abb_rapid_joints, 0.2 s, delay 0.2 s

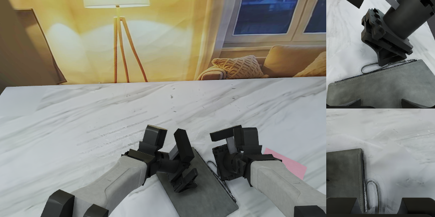R joints 0 118 80 -15 -12 -14, 485 -193 13, 59 21 -78, 32 -95 -2, 19. L joints -23 133 99 -14 47 38, 470 -86 32, 15 -85 -51, -99 -17 1, 74. Camera 102 -7 696, 71 0 -70, -2 -100 -2
T_ROB_R: MoveAbsJ [0.5,118.3,80.0,-14.8,-12.0,-13.6], vmax, fine, tool0;
T_ROB_R: g_MoveTo 19.0;
T_ROB_L: MoveAbsJ [-22.6,132.7,99.0,-13.7,46.8,38.3], vmax, fine, tool0;
T_ROB_L: g_MoveTo 74.0;

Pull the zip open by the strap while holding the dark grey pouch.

T_ROB_R: MoveAbsJ [0.6,119.8,79.6,-10.7,-12.2,-13.9], vmax, fine, tool0;
T_ROB_R: g_MoveTo 18.8;
T_ROB_L: MoveAbsJ [-22.1,135.0,96.5,-10.2,47.1,38.9], vmax, fine, tool0;
